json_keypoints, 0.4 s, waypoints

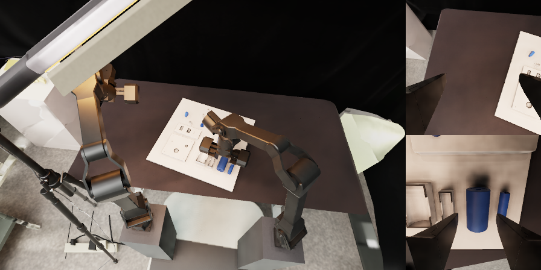R 257 -18 60, 4 -3 -100, -28 -96 2, 45. L 335 376 282, 58 6 -82, 11 -99 0, 86. Camera -165 42 848, 56 3 -83, 11 -99 3
{"right": {"points": [252.2, -14.8, 179.5, 266.0, 13.1, 59.1, 247.7, -49.2, 60.1]}, "left": {"points": [266.2, 368.4, 380.0, 341.2, 323.2, 282.4, 329.3, 428.6, 282.0]}}

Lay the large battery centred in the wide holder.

{"right": {"points": [251.4, -14.1, 157.0, 264.7, 13.0, 36.6, 246.8, -47.9, 37.6]}, "left": {"points": [266.2, 368.4, 380.1, 341.2, 323.4, 282.3, 329.2, 428.7, 282.0]}}
